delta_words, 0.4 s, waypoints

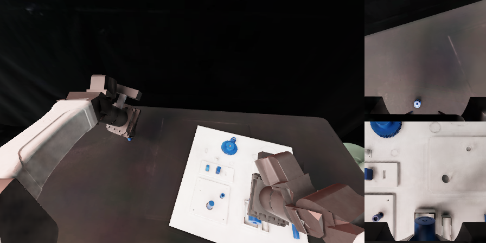R 213 487 77, 9 94 34, 96 0 -28, 29. L -189 486 330, 19 86 48, 93 1 -38, 38. Camera 550, 2 78 63, 100 -2 0

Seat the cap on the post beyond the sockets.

R right 0 tipaway 0 close 29 L left 14 down 6 away 11 tipaway 1 cw 3 tipright 1 close 1
